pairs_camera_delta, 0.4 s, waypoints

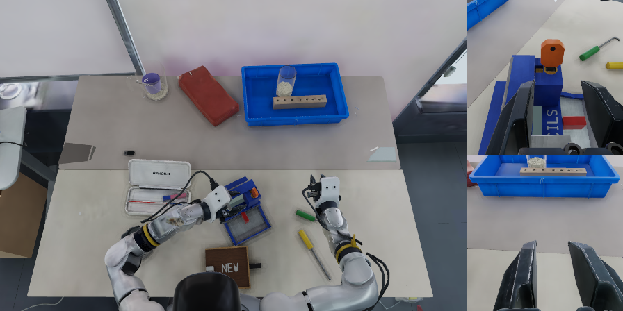R 248 66 974, -9 -71 70, 100 -9 3, 24. L 19 126 925, 83 -20 53, 44 80 -40, 37. Camera 1039, 0 -42 -91

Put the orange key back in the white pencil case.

R: position x=-1 y=+0 z=-1 rotation rx=+0.3 ry=-0.1 rz=+0.1 grip=+1 | L: position x=+2 y=-5 z=-5 rotation rx=+1.5 ry=+0.2 rz=-0.5 grip=+1
